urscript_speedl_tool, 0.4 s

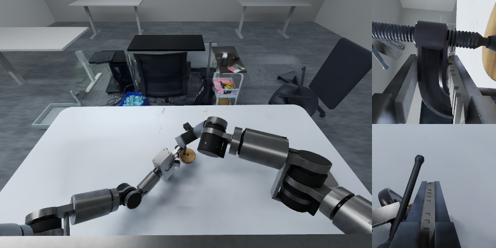R 0 591 461, -32 82 46, 82 0 57, 0. L -24 633 430, 59 0 80, 5 100 -4, 19. Base. Camera 735, 0 73 68, 100 0 0

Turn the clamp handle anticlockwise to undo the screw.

speedl(in_tool([0.010, -0.083, -0.007, -0.01, 0.01, 0.00]), a=5) # right
rq_move(255) # right
speedl(in_tool([0.005, 0.000, 0.002, -0.02, 0.01, 0.01]), a=5) # left
rq_move(255) # left
set_base([0.000, 0.000, 0.000])
